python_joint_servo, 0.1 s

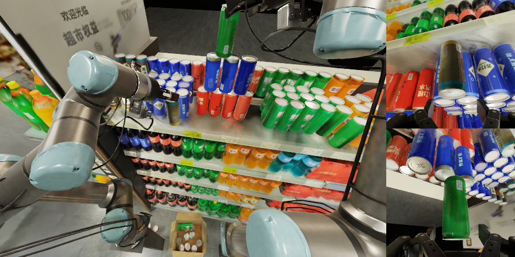R joints 91 -96 42 -93 -67 -14, 443 -83 417, 77 40 -50, -46 89 1, 73. L joints 22 -123 93 -98 -56 -35, 383 135 170, 72 -26 -64, 35 94 1, 73. Camera -79 5 502, 67 4 -75, 8 -100 2
right.servo_j([1.590, -1.673, 0.729, -1.620, -1.171, -0.243])
right.gripper.move(0.073)
left.servo_j([0.392, -2.155, 1.628, -1.717, -0.971, -0.610])
left.gripper.move(0.073)

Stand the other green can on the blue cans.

right.servo_j([1.548, -1.684, 0.674, -1.547, -1.136, -0.269])
